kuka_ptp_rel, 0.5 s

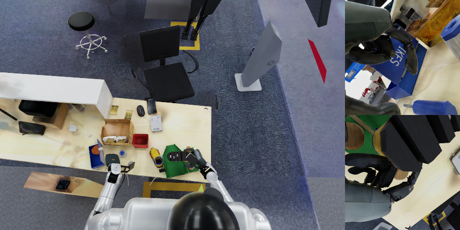R joints -2 -3 28 -97 18 11 10, 347 -57 162, 5 85 -52, 100 -1 9, 55, tips 23 88 132, 2 165 142, -23 94 76, -48 99 82, -69 120 74. L joints 4 25 -9 -92 -74 -33 21, 331 419 52, -6 40 -91, -99 -16 -1, 40, tips 20 -61 78, 10 -143 140, -18 -101 65, -33 -120 76, -54 -128 64. Camera 46 55 1357, 45 -2 -89, -1 -100 2

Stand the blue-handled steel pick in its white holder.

R: GRIP(5.1)
L: PTP_REL {A1 -1.64, A2 -1.19, A3 -1.70, A4 7.35, A5 -1.29, A6 5.88, A7 -0.38}
L: GRIP(36.7)
